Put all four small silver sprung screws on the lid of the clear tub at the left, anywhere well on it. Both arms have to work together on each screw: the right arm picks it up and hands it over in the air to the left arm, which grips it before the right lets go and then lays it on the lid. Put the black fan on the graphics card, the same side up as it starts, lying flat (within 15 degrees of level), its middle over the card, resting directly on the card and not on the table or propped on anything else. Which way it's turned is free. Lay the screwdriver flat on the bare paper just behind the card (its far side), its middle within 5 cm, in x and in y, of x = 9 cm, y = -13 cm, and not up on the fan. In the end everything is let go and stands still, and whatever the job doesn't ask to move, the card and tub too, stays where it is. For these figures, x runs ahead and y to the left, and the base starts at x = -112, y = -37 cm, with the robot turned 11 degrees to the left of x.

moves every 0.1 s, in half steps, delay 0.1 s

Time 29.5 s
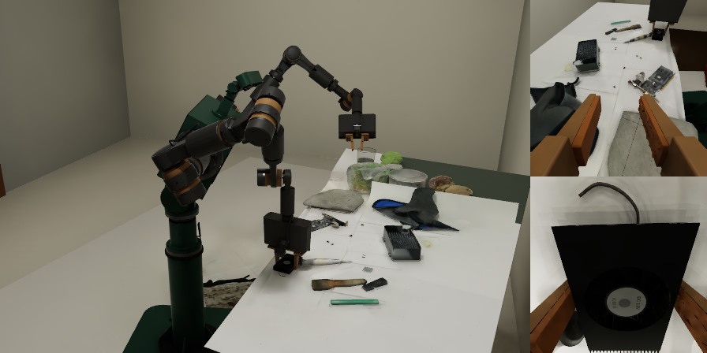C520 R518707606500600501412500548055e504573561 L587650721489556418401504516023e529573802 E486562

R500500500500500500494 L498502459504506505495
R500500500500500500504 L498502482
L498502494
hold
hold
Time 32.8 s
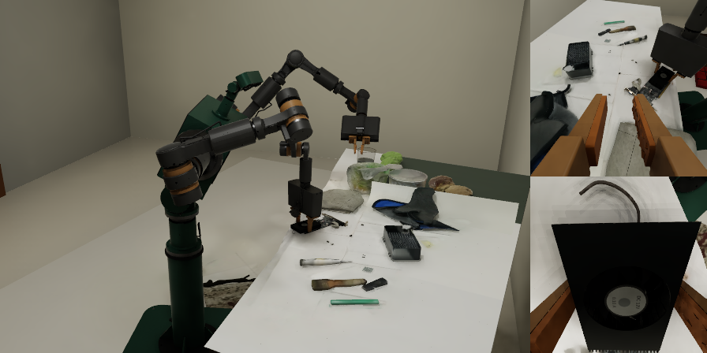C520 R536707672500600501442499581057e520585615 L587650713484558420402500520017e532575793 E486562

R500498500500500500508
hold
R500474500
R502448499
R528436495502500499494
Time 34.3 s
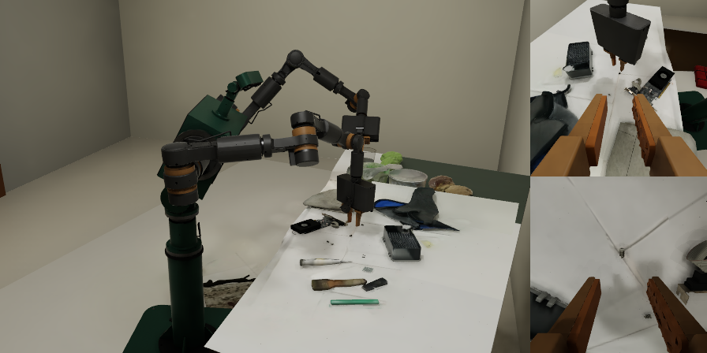C520 R577699660500600501440500580027e528599607 L587650713484558420402500520017e532575793 E486562

R495522491500500500489
R497510497500500500494
hold
hold
hold
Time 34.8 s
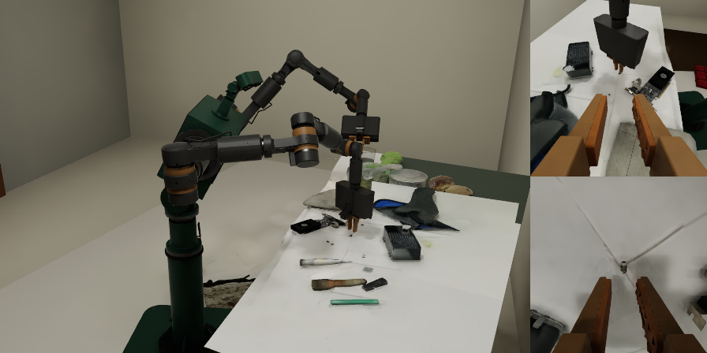C520 R576703659501600501439500579015e529600607 L587650713484558420402500520017e532575793 E486562

R498502501
R492508501
R492514496
R494518494
R496518493
R496516493
R496512495
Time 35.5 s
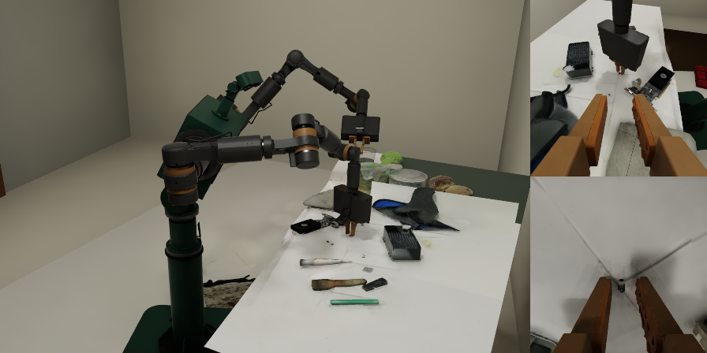C520 R574707659500600501439499579015e529601606 L587650713484558420402500520017e532575793 E486562

R497508499
R500504500
R500504500
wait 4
R500500500500500500495 L498506492
R500500500500500500495 L498512486
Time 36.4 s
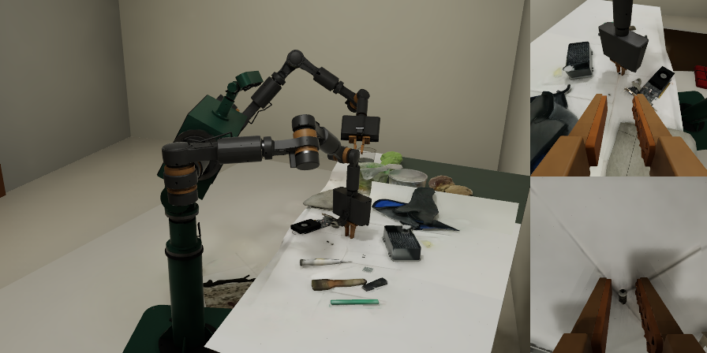C520 R574708658500600501439499580014e529601606 L587650712484558420402501520017e532576793 E486562

R501500497500500500495 L497520476
R499502498500500500495 L494526468
R500502500500500500495 L489534457
R501502496498500501495 L489540451
L488542449
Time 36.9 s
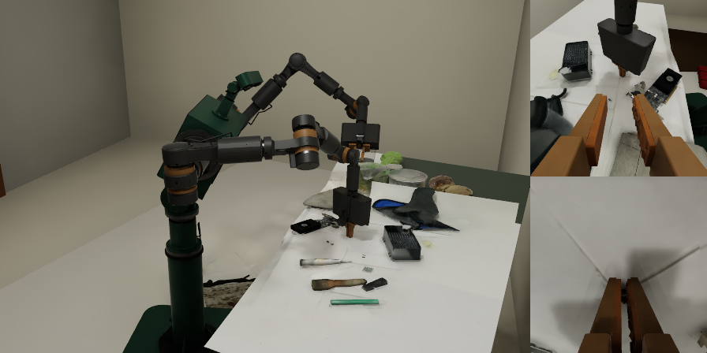C520 R574708658500600501439499580003e529601606 L586656704485558420402501519017e534578788 E486562

L487542447
R501476502 L487540452
R501450504500500500507 L488538456
R506444513516486491500 L492530463
R509450520530472482500 L492526467
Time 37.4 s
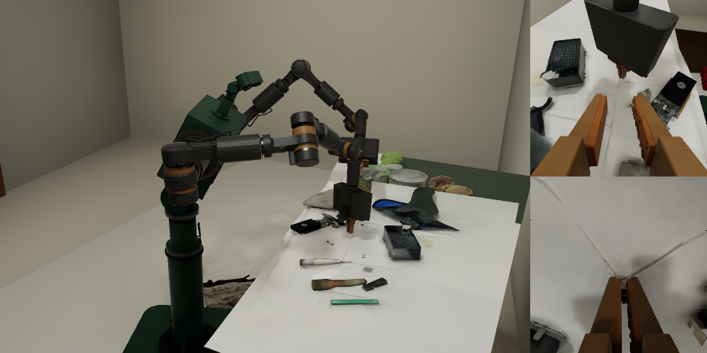C520 R574703659501600503437499578003e528599603 L583667692484558420402500520017e536584781 E486562

R510452520542460474500 L493524471
R512456525552450467500 L493524471
R510458524554448466500 L493522471
R508460525553448469500 L493522471
R508466518546458473500e499580396 L494520475
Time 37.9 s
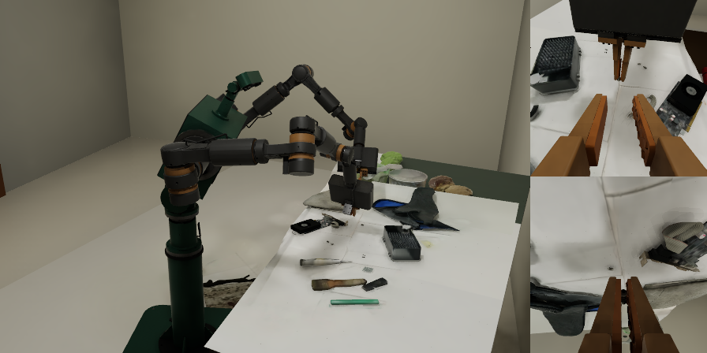C520 R577690667516586549409494541003e526597575 L581673684484558420402500519017e538588776 E486562

R507474515540466479500e499584423 L495518477
R506480513522480489500 L494514481
R506482513510494497500 L496510487
R504478513 L497508490
R502478514e499462523 L498506492
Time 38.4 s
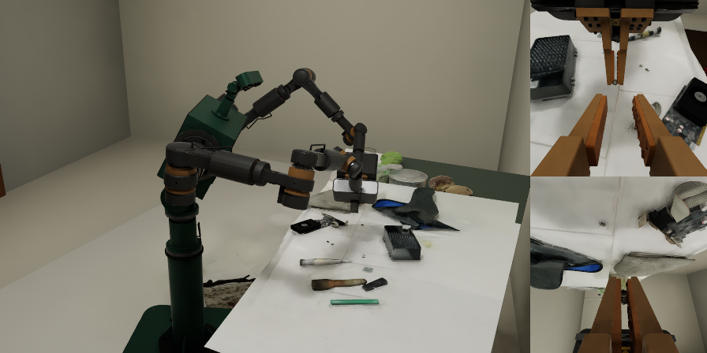C520 R579683671514569571402501519003e525611560 L580676679484558420402500520017e538591772 E486562

R502488508e498464520 L499504496
R504496499
R499500498
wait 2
L501500489
L500498479
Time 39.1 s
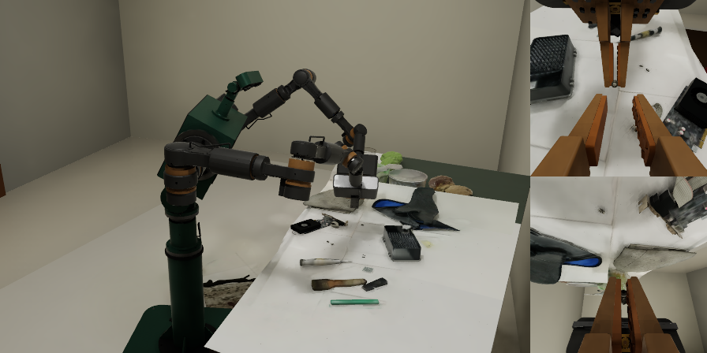C520 R580680673514568571402501519003e525607563 L580677678484558420402500520017e539591771 E486562

L498502482
L498504486
L499506490
L499506490
L498504494
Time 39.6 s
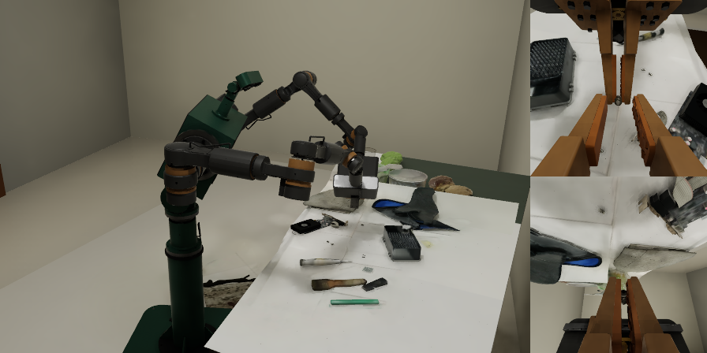C520 R580680673514569571402501519003e525607563 L580678674484558420402500520017e538593769 E486562

hold
hold
hold
L500500500500500500495
L500500500500500500495
L500500500500500500495
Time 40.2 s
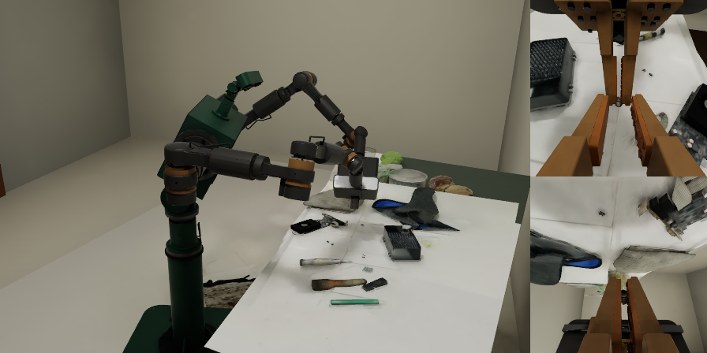C520 R580681672514569571402501519003e525607563 L580678674484558420402501520014e538593768 E486562

L500500500500500500495
L500500500500500500495
L500500500500500500495
L500500500500500500495
hold
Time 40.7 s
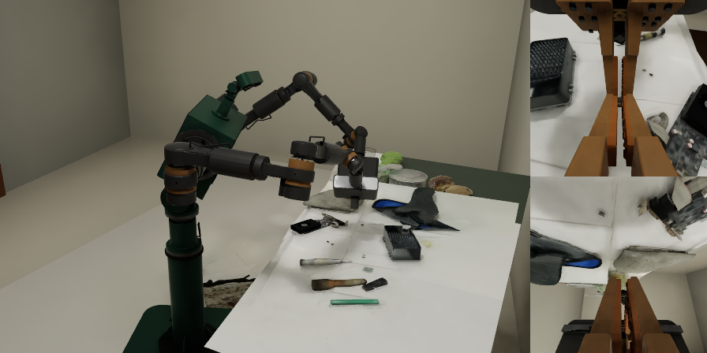C520 R580681672514569571402501519003e525607563 L580678674484558420402501520003e538593768 E486562

hold
hold
L500500500500500500507
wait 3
R500500500500500500514
R500500500500500500511
R500500500500500500505
hold
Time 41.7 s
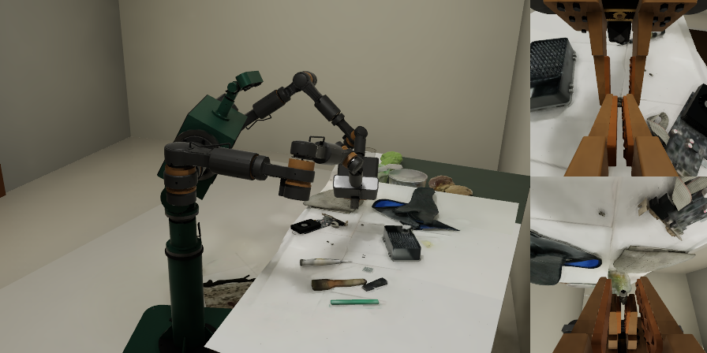C520 R580681672514569571402501519015e525607563 L580678674484558420402501520003e538593768 E486562

hold
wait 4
R493514485 L504486520
R489528472497496499500 L509472541
R472530458481468491500 L520466557502494499500
R458524453467444483500e501480516 L526470563502490499500
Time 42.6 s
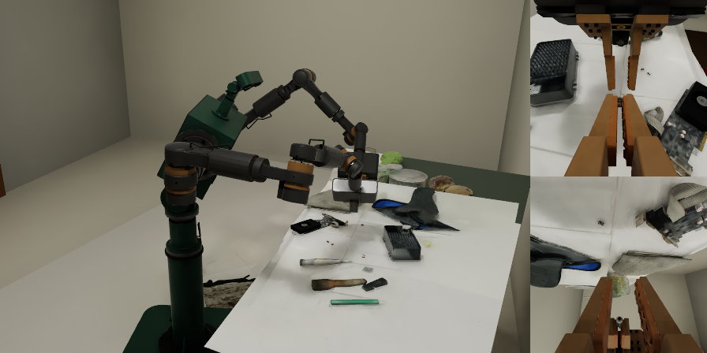C520 R577684668511571569401503513014e525607561 L581674679484558420402500519003e538590772 E486562

R456516453464434478500e500458534 L548476579504474501500
R450516449459428475500 L566484594507456502500
R450518449459428477500 L572486601507450502500
R448516449459428477500 L575488602507450502500
R448518449459428477500e488432554 L577490602507450502500
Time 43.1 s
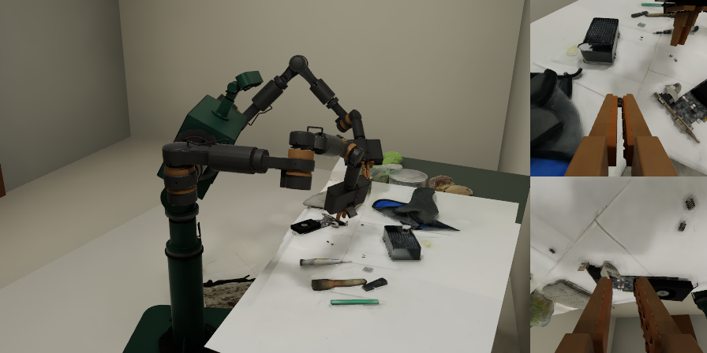C520 R564690654492592539416515447014e525600568 L596670702510562422401499486003e534578784 E486562

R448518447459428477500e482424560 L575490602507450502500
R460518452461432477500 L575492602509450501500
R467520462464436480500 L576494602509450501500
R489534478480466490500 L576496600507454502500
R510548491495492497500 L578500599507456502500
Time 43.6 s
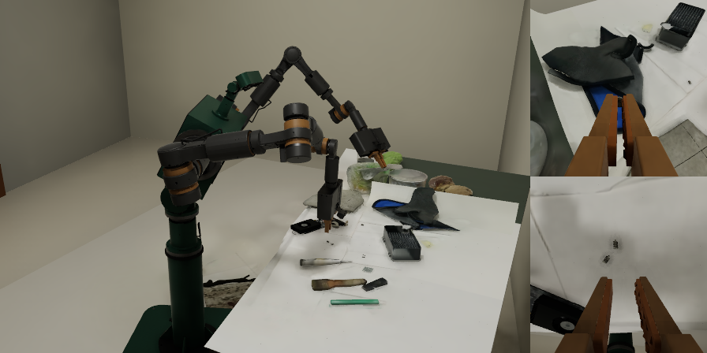C520 R553696643499600502465502406014e522588580 L617669729542568440418500443003e529572790 E486562

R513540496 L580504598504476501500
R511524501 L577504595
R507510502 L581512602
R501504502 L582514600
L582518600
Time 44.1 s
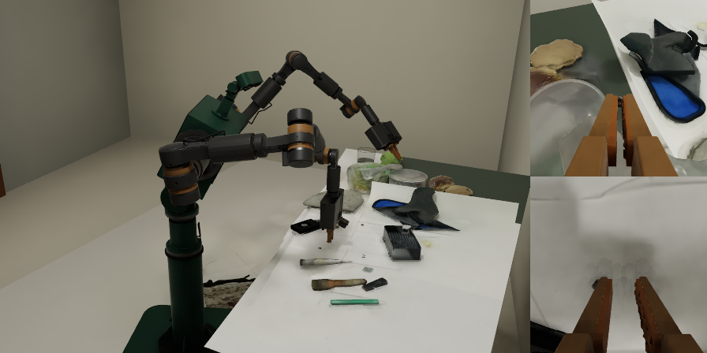C520 R555703641500600500466500406014e525592582 L638669755550569448427501431003e535580794 E486562

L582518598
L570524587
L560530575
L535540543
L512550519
